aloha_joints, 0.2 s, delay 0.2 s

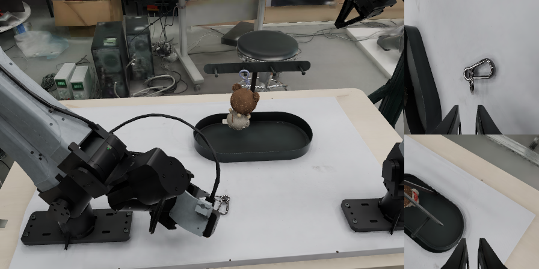R joints -1 82 93 -75 -26 -31, 310 -246 280, 39 42 -82, 60 -79 -12, 11. L joints -110 53 11 -8 -38 37, 25 74 50, 41 -68 -61, -54 35 -76, 15. Camera -392 93 557, 77 -4 -64, -5 -100 0
[-1.919, 0.927, 0.187, -0.142, -0.672, 0.643, 0.15, -0.025, 1.434, 1.617, -1.318, -0.451, -0.543, 0.11]

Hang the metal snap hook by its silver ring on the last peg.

[-1.904, 0.936, 0.166, -0.118, -0.656, 0.661, 0.15, -0.025, 1.434, 1.617, -1.318, -0.452, -0.543, 0.10]
